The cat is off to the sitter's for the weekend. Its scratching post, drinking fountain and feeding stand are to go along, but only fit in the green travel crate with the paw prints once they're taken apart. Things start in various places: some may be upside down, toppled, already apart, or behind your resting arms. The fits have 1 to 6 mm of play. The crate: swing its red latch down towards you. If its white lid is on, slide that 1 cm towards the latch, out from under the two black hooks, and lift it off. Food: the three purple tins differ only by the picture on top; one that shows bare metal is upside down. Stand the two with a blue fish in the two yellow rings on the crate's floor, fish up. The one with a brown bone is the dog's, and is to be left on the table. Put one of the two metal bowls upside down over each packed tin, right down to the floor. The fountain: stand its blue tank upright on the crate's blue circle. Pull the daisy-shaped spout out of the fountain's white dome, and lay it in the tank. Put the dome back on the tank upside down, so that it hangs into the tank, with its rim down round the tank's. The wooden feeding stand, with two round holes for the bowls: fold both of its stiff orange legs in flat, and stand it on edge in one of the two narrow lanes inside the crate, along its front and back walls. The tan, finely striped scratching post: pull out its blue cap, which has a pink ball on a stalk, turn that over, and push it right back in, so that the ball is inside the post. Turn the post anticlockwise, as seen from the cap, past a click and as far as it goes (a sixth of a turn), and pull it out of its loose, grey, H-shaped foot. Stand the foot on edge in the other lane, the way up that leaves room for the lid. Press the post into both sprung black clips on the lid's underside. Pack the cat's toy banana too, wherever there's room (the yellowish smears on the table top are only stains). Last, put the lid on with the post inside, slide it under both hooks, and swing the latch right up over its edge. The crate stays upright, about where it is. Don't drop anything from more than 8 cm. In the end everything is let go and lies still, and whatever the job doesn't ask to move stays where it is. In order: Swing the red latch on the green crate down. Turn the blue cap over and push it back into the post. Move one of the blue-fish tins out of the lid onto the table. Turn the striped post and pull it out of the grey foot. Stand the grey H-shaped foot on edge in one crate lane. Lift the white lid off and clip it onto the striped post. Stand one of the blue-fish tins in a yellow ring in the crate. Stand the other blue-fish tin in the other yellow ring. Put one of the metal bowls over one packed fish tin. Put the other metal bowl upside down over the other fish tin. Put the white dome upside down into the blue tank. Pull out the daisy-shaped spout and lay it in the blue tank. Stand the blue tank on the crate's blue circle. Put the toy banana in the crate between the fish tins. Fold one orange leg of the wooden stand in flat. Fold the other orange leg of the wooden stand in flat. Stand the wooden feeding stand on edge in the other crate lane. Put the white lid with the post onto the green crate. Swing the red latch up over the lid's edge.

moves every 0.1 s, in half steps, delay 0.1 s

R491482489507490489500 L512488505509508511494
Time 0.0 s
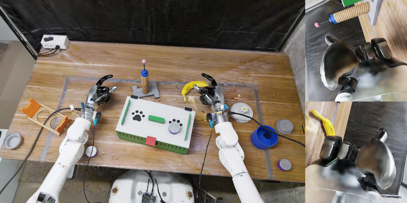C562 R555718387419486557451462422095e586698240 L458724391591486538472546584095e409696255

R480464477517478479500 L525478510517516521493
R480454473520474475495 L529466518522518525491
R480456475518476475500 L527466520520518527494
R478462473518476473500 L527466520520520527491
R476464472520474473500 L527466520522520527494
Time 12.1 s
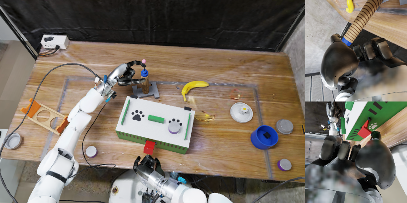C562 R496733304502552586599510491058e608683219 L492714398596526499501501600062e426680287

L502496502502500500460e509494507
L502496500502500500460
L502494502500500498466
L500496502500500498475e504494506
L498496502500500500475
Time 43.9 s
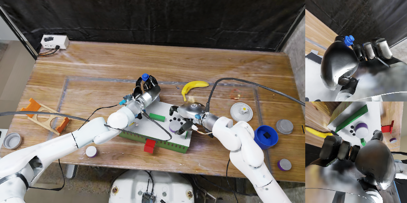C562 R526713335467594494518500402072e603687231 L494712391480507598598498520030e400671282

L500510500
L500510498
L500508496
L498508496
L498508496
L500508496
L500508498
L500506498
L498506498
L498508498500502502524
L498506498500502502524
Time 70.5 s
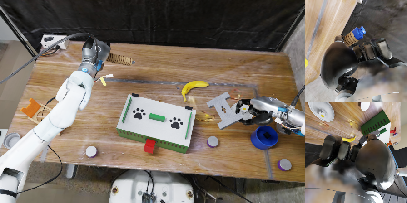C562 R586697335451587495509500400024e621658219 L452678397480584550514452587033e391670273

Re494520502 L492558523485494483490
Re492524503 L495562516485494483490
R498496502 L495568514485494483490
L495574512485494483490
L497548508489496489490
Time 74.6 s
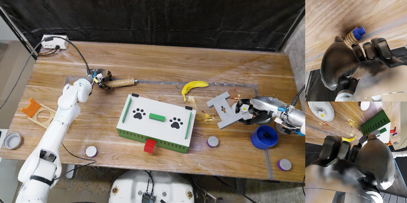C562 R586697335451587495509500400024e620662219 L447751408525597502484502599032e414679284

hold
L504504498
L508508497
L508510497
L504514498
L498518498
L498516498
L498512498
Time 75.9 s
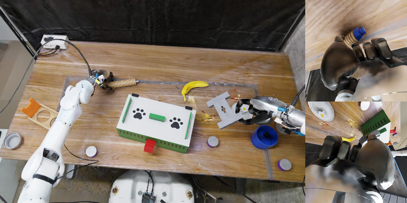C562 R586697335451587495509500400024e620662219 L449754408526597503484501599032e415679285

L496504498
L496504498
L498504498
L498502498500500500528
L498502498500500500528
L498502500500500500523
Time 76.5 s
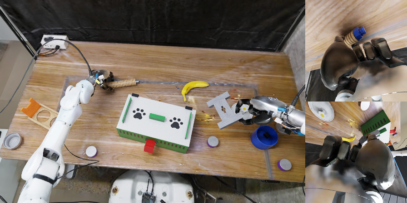C562 R586697335451587495509500400024e620662219 L449754408526597503484501599050e416679285

hold
hold
hold
hold
L500460500
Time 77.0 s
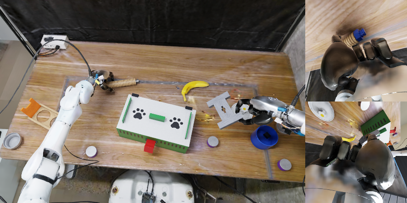C562 R586697335451587495509500400024e620662219 L449755408526597503484501599053e414679284

L500422500
L504396498502502502500
L509396491502504502500
L522396476502510504500
L530394468503512508500
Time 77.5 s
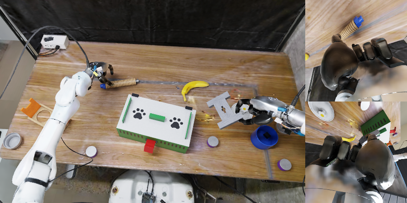C562 R586697335451587495509500400024e620662219 L452733406524597502488501599053e408678282

L539402459503514508496
L545412455503514508500
L545440451501512508500
L545458451500512506500
L541474455500510506500
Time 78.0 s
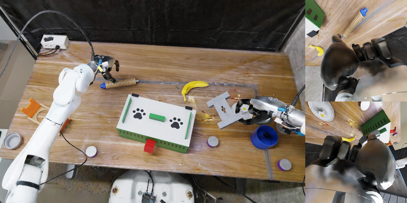C562 R586697335451587495509500400024e620662219 L462714395518598500500500600052e404677279

L543486453500508506500
L548494447500510506500
L554498440500510506500e491504489
L533502462498506504500e492500495
L533502462498508504494
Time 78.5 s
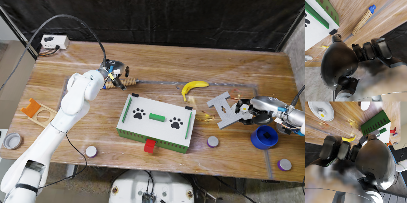C562 R586697335451587495509500400024e620662219 L473711383513599500507499600052e403678277

L541496455500508504494
L554494444500510506500
L537502459498506504500
L539500459498508502500
L543498451500508504500
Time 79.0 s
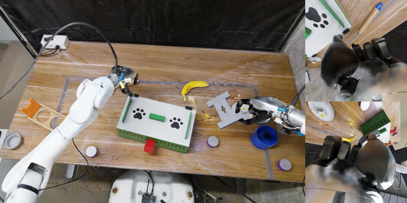C562 R586697335451587495509500400024e620662219 L481709374509600500512499599045e404679277

L556498440500510504500
L541502457498508502500
L539500459498508504500e505496508
L545498453498508506500e505492512
L556494444500510506500
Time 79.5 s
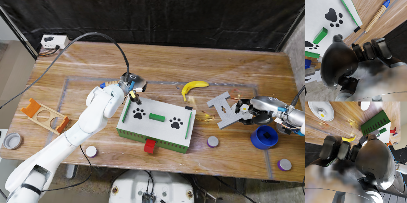C562 R586697335451587495509500400024e620662219 L492709363505600499519500598045e406680277

L536496463500506504500
L539496461500508502500
L541494457500508504500
L549494451498510504500e509486521
L541496459498508502500e506480524
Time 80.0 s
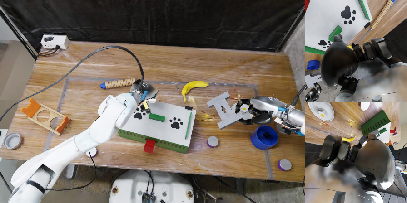C562 R586697335451587495509500400024e620662219 L502708352502600499525501597045e408680279

L524508474500506502500
L513520485
L507524489
L507524489500500502500e494492504
L505522490e493488509
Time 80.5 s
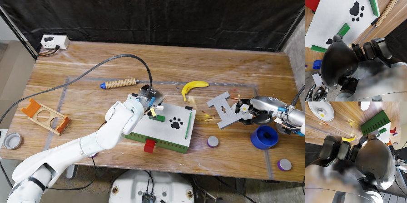C562 R586697335451587495509500400024e620662219 L506710349501600500527500596045e409679281

L503518492
L504514494498502502500
L504516494
L504512496
L504508496e494492504
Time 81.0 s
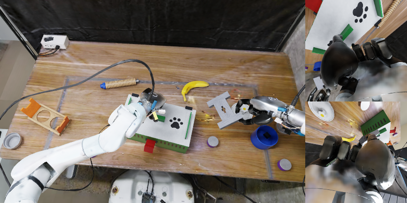C562 R586697335451587495509500400024e620662219 L507713347499600499528501596045e409678282

L502506496e494490506
hold
hold
hold
hold
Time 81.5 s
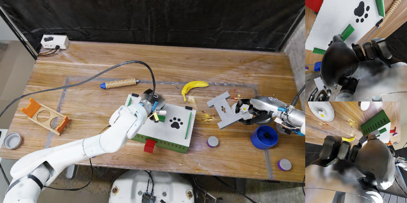C562 R586697335451587495509500400024e620662219 L507714347499600499528501596045e408677282

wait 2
L500518500
L498534500
L496542498
L496530496
L496524498
L496522500
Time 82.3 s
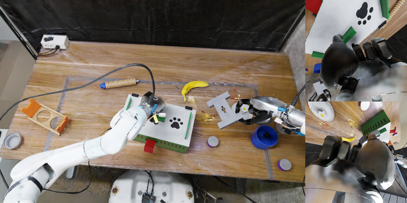C562 R586697335451587495509500400024e620662219 L508720347500600499528501596045e408679281

L496524498e492498497
L498522496e494496498
L498520498
L498516502
L496518502
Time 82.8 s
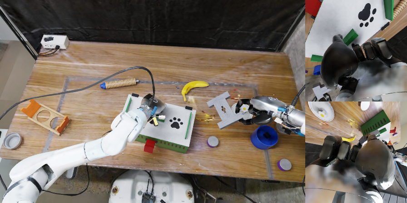C562 R586697335451587495509500400024e620662219 L507724347500600499528501596045e407679280

L498514498
L498510496
L498504498500502500460
L498504498500502500460
L498504498500500500486
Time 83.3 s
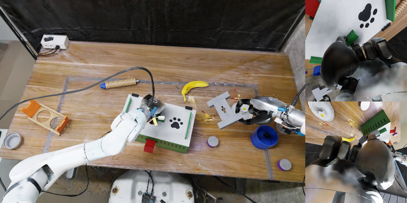C562 R586697335451587495509500400024e620662219 L507725347500600500529500596013e407679280

L500504498500500500491
L500502498500500500491
L500502498500500500491
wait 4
L498502494
L497500488
L495500484
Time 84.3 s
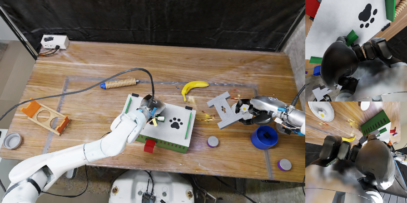C562 R586697335451587495509500400024e620662219 L507725347500600500528500596013e406679279

L495500484
L497502490
L500502496
hold
hold
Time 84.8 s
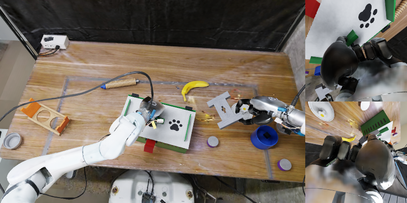C562 R586697335451587495509500400024e620662219 L506725345500600500528500596013e405679279

L500486498
L500470498
L498438502
L499406512
L485392545506494498491
L471398568506490498491
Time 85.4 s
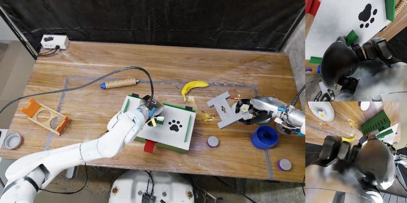C562 R586697335451587495509500400024e620662219 L505714344499600496528504596013e405675282

L459422579508488497491e484446531
L457442579508488497491e480450523
L459458571506488500491
L461472567504490500491
L457476571506490500491
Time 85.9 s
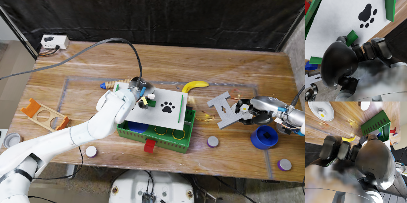C562 R586697335451587495509500400024e620662219 L495705359499600497520503598013e402667287

L453480575506488500491
L455482573506488500491
L455482573504490498491e491474511
L455482573504490498491e493472511
L451480576506490502491
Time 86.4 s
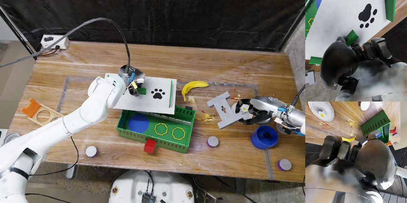C562 R586697335451587495509500400024e620662219 L484704374500600498511502599013e400663288

L455484571504490500491
L457486569504490500491
L457484573506490500491
L461484573506490498491
L463486567504490498491
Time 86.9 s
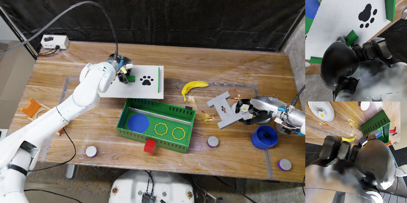C562 R586697335451587495509500400024e620662219 L473706389499600499503501600013e401660290

L464500565504490498491
L466510562504490498491
L473512550504490500491
L479526542502490500491
L485540539504492500491
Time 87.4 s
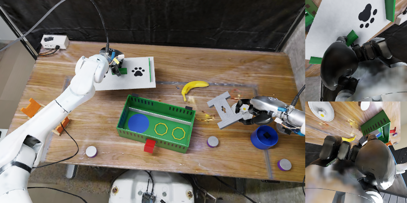C562 R586697335451587495509500400024e620662219 L465711401500600499494501600013e405660292

L483544537504492500491
L484552531502492500491
L486554527502492500491
L488550525502492500491
L493534519
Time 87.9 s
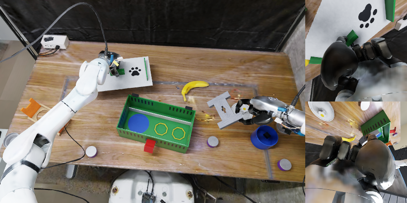C562 R586697335451587495509500400024e620662219 L460725408499600500487500599013e409664293

L499526512
L503522510
L505520508
L505516508
L505508508502498498491
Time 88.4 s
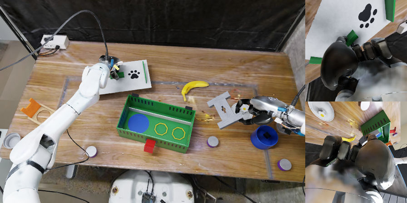C562 R586697335451587495509500400024e620662219 L459733409499600500486500599013e412666293

L505506508
L505506508
L503504508
L505506508
L507500508
